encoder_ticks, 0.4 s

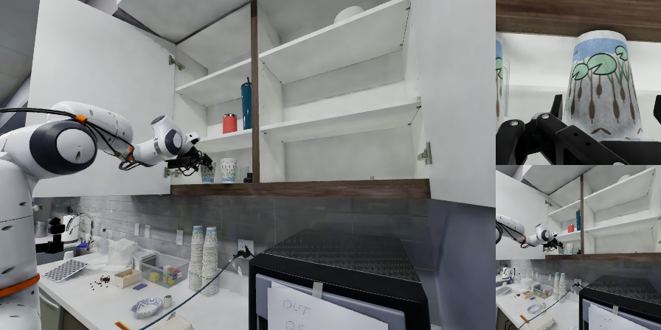R joints -9 -9 27 -95 -13 146 19, 665 213 735, 84 10 -54, -12 99 0, 88. Camera -60 -552 634, 82 56 12, 57 -82 -1
1945,1944,2356,962,1900,3710,2268,88

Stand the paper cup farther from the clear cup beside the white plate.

1933,1980,2375,1001,1840,3700,2322,88
